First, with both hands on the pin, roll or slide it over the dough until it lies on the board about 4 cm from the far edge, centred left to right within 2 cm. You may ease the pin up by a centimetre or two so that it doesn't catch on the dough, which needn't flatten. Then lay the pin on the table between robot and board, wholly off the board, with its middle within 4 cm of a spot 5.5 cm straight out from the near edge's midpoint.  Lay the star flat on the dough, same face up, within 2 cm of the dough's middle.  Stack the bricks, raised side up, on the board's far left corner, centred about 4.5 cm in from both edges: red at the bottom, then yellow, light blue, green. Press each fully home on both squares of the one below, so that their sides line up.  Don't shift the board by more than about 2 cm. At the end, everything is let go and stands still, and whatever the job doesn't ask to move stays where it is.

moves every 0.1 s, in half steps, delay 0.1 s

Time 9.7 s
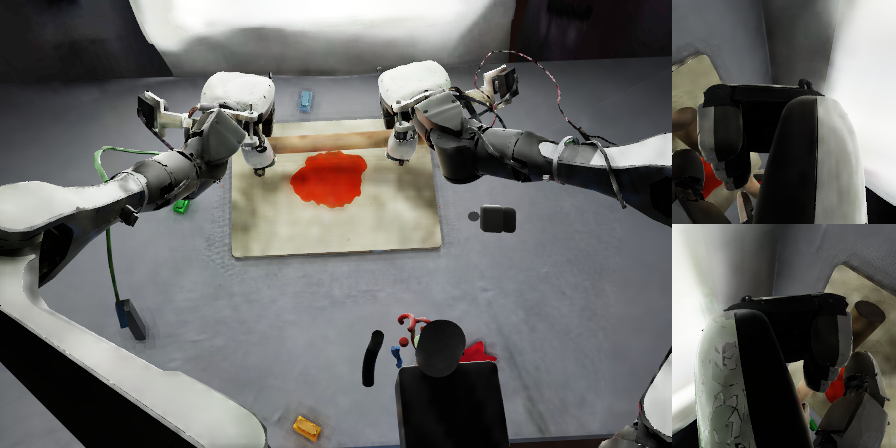C563 R524742402439579497505500400025 L476742400520598500495501600024

R505494427 L501486428
R507496423 L502488422
R505498448498498501490 L501490449
R504498449 L499490450
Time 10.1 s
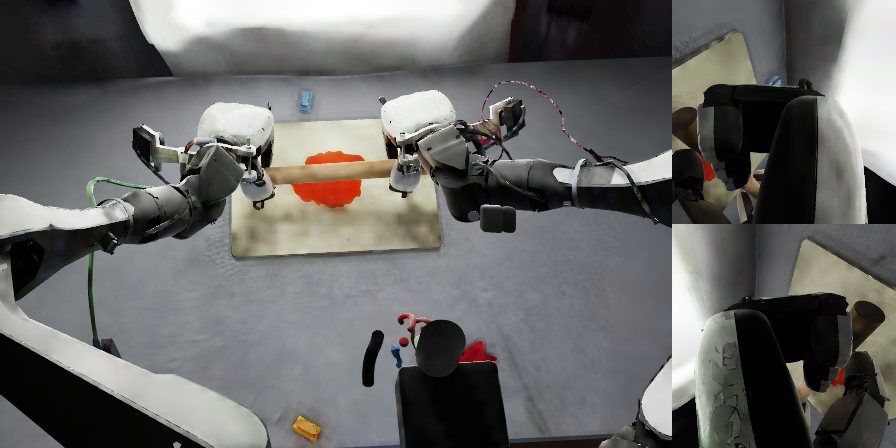C563 R524741389439579496505499400025 L477742387520598499495502600024

R503496439 L502490438
R504496422 L503490424
R504498446 L502492448
R505498448 L501490449
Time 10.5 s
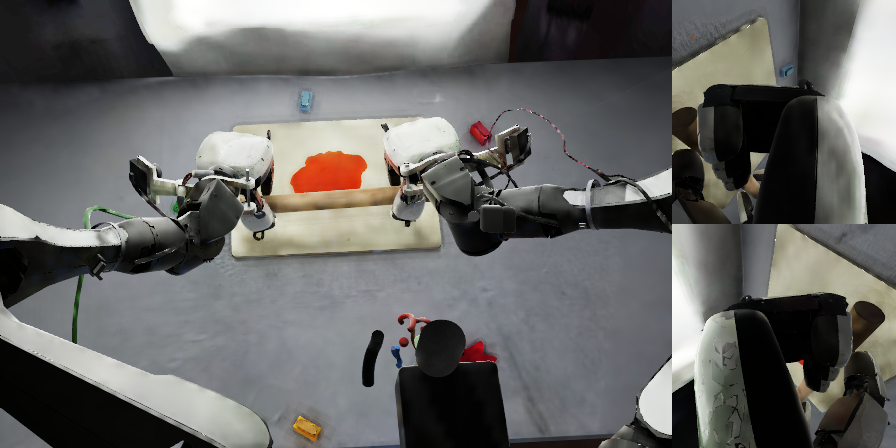C563 R525741377439579496506499400025 L477742374521598500494502600024

R503496439 L503490439
R504498422 L503490424
R504500446 L501492446
R504502446 L502494448
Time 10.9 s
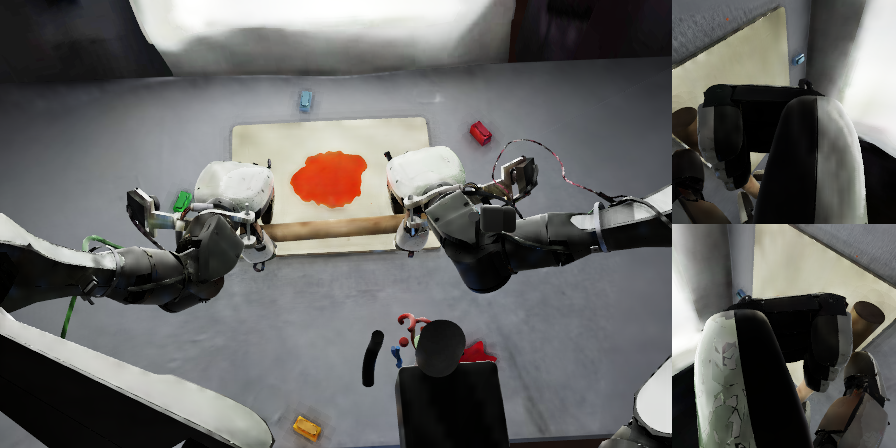C563 R525741366439579495506498400025 L478742363521598499494502600024

R502500441 L504494441
R504502431 L502496432
R502504451 L502496451
R504514468 L501508467
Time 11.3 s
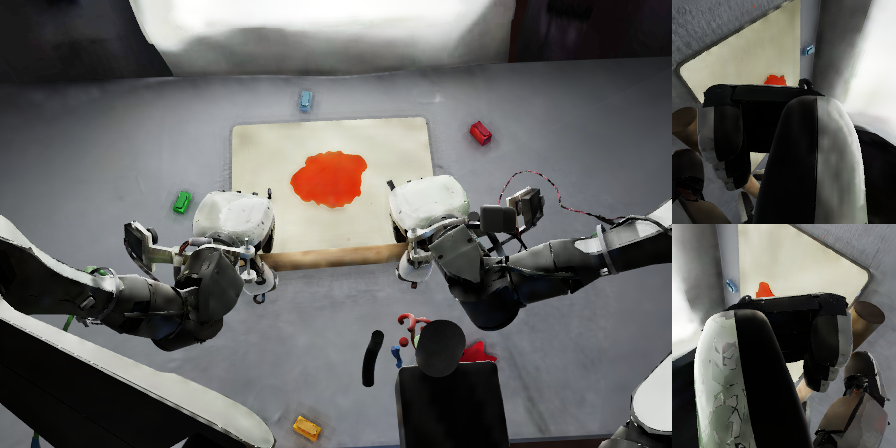C563 R526741355438579495506498400025 L478742353521598499495502600024

R502522477 L502516477
R503526476 L502520477
R505526478 L503520479
R504516489 L505508490
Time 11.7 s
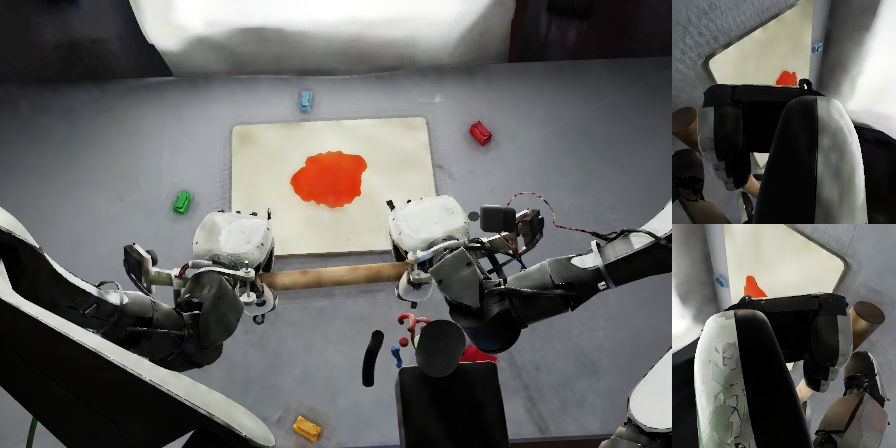C563 R526745351438578495506499400025 L478746348521598500494502600024

R502514499 L504508499
R500514503 L503508503
R501516504 L502510506
R503516503 L504510505
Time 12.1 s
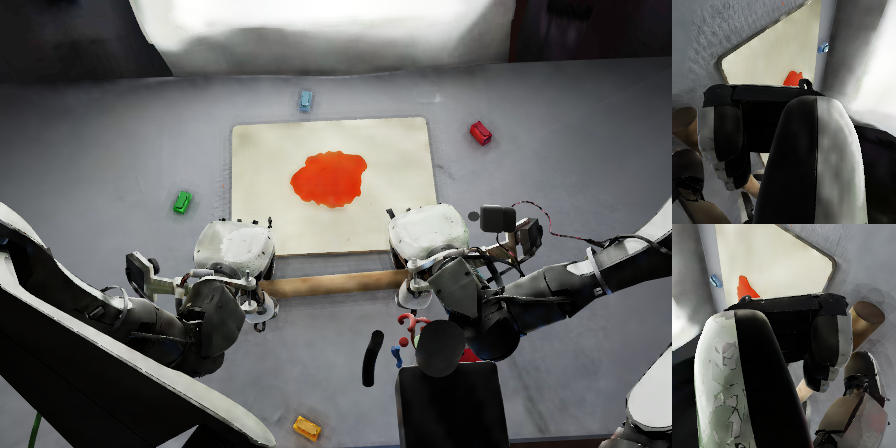C563 R525748351438578495506499400025 L478749348521598500494501600024

R504516505 L504510505
R503514503 L503508503
R503510503 L503504503
R503506500
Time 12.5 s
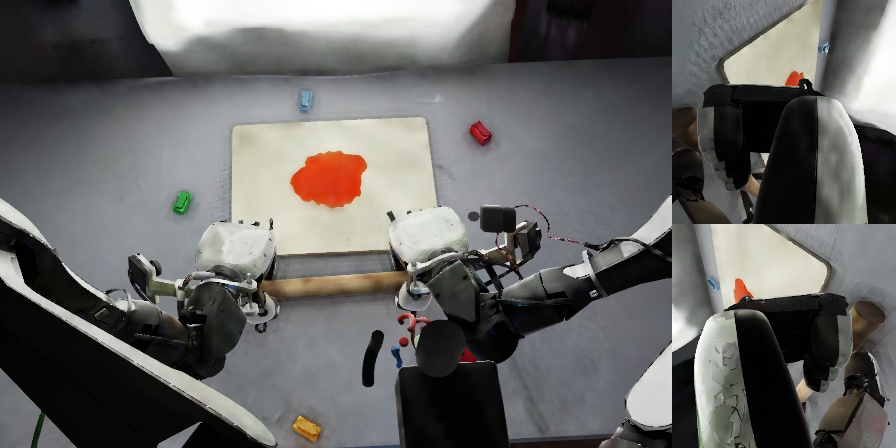C563 R526750351438578496506500400025 L479749349521598502495499600024

hold
hold
R502502499500502500540 L502502499500498500540
R502502499500502500540 L500502500500498500540
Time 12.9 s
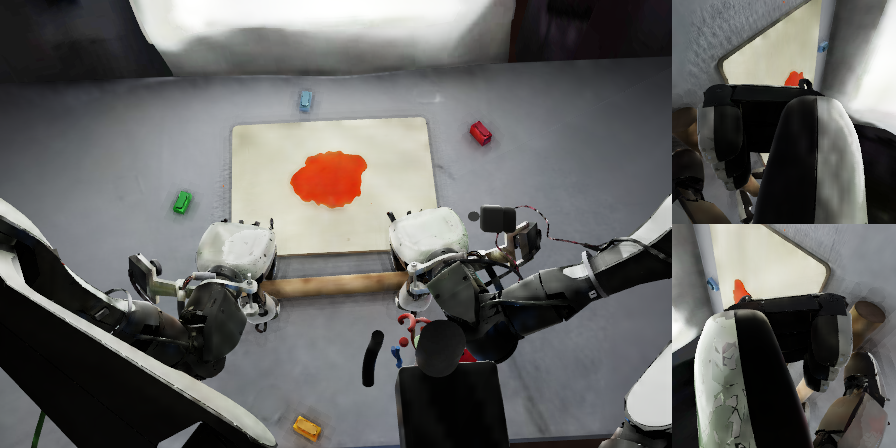C563 R526750352438578497506500400035 L478750349520598502494500600034

R500502500499500498538 L502500499500498500536
R499502498499500498525 L504494505502500499523
R497502497497500500516 L506496500500502497515
R498502494498500501511 L506496498499502498510
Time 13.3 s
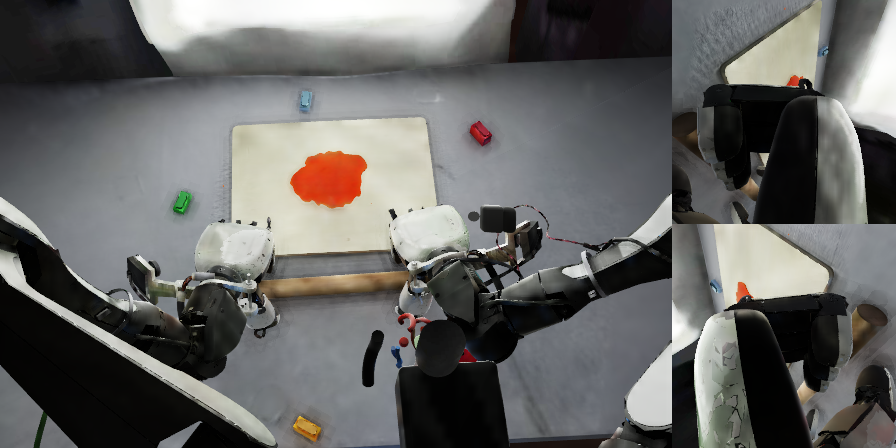C563 R526750352439579498505501400058 L478750350520598503493499600055

R496502495498498501508 L507498496500502500507
R498502494498498501506 L505498496500502500506
R498502494499500498505 L505498496499502498506
R499502496499500498505 L506498495499500498505
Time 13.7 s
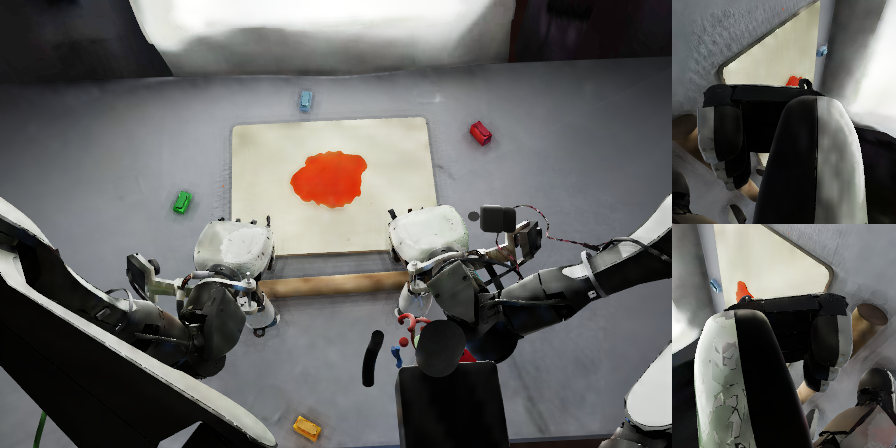C563 R526750352438579498505501400061 L478750350520598503494498600058

R499502496 L506498495499500498505
R499502496 L506498495499502498505
R499502496 L506498495499502498505
R499494498 L506488498499502498505
R498484501 L506480500499502498505
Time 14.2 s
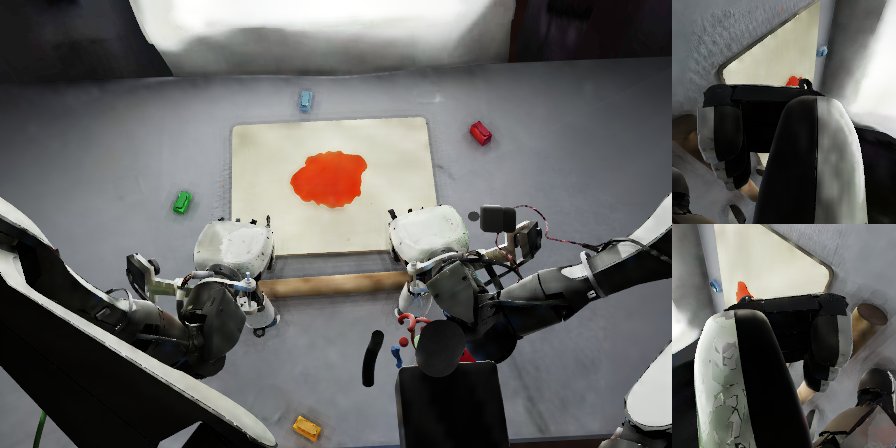C563 R526750352439579497505501400062 L477750349520598502494499600058

R497470503 L505464503500500500505
R497458508 L503452510
R501452507500488506500 L508438493505510496500
R503452503498476507500 L512430474503520495500
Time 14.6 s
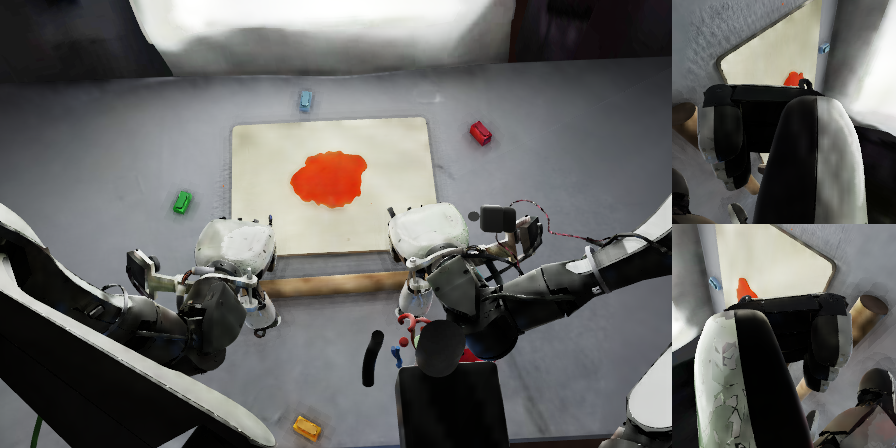C563 R525744350438578490512497401062 L480743347522598498498502600059

R510462505501478504500 L509442471502520499500
R518470503503480503500 L508466457500518500500
R520476493500478503500 L514482443500520497500
R522480486498476504500 L520492428500524497500
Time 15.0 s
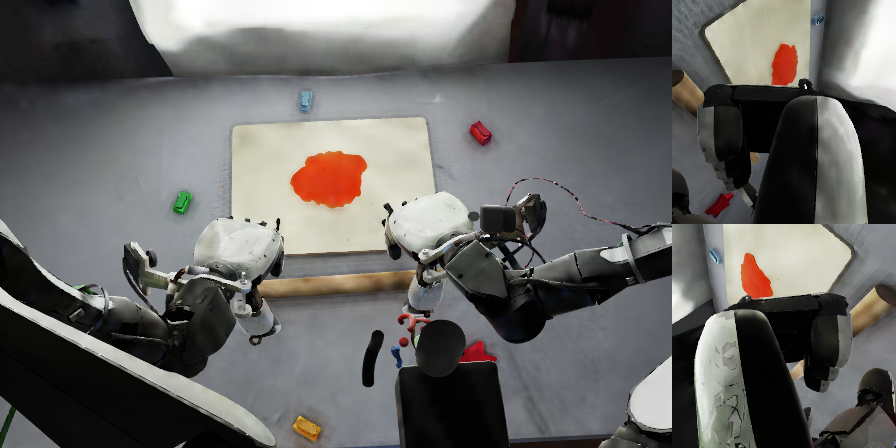C563 R526739349438576481526496403062 L481738339523597495510503600059

R520486493500486503500 L515494447499518498500
R525492492500484500500 L518496447499516498500
R525496486498480501500 L523498441499520496500
R527496482498474501500 L528498426498524494500
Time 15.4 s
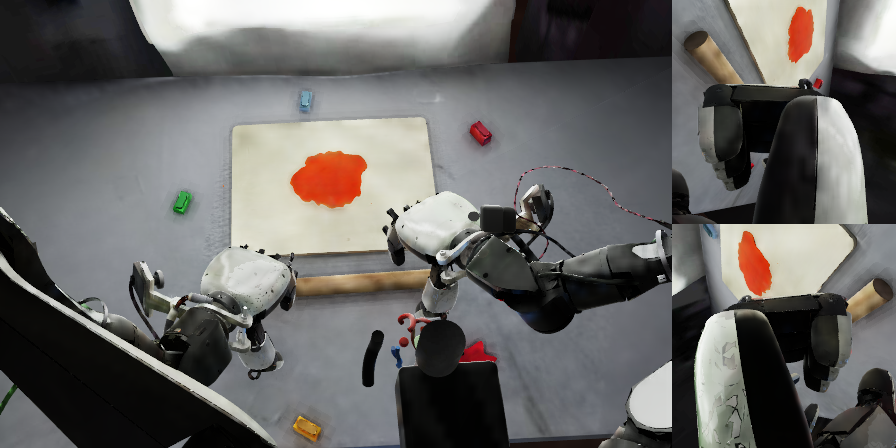C563 R528737345439573471538495408062 L484739328522597491522504597059

R525498492500484497500 L519498449499516496500
R525500492502484499500 L521498450499516496500
R522500486498480501500 L524498442498520494500
R528504481500474500500 L530498427496524493500
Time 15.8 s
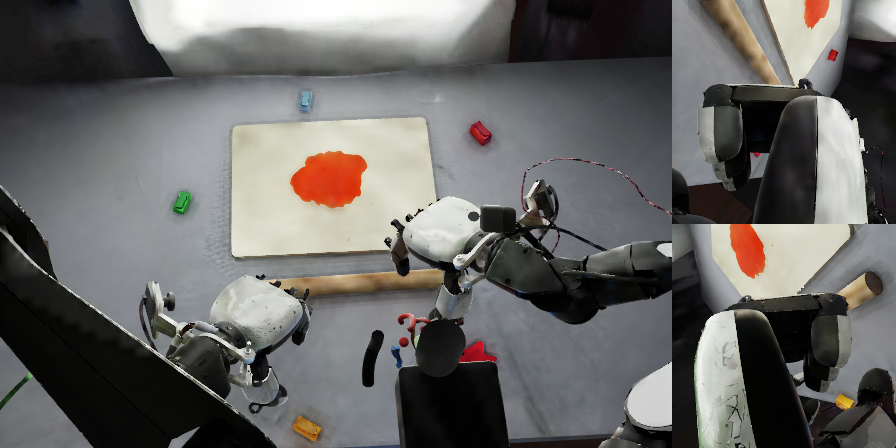C563 R531737341441571461551494414062 L487740317522596486535506594059

R525504495502484499500 L524496451498514494500
R527506495503482497500 L524496451498514494500
R525504489500480500500 L527496442499520493500
R525506489502478499500 L527496442498518494500
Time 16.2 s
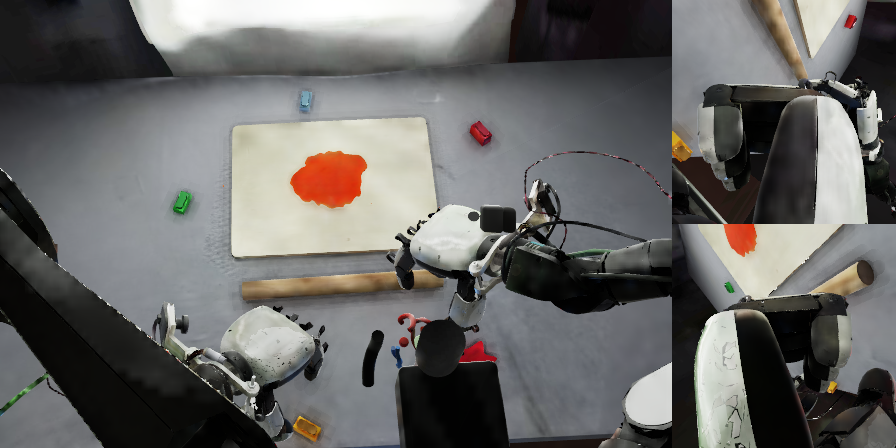C563 R533737337446568451563494422062 L491741305521596480548507587059

R528506489503476497500 L520494465498510494500
R528506486502474499500 L512492490
R531508484502470499500 L508492501
R532508485504470499500 L507492505
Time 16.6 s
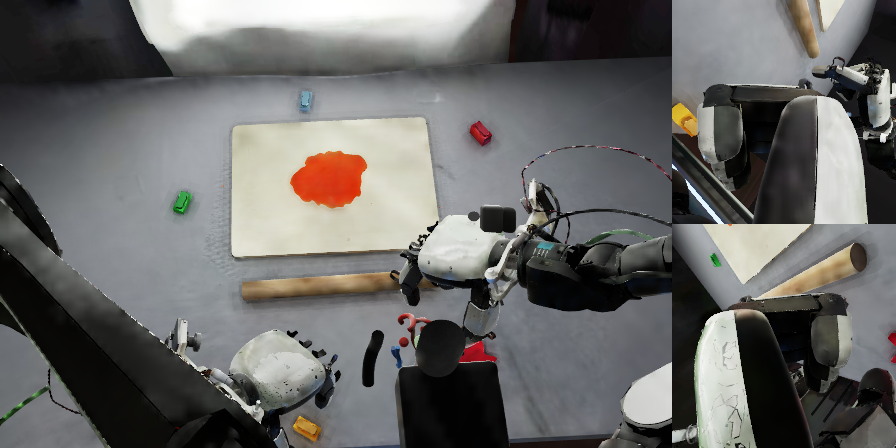C563 R536737333451565441573493432062 L492741301522595478550509586059

R535510486504466499500 L507492505
R534508481501464502500 L507492505
R534508481504462502500 L507490505
R533508483504466502500 L507490505
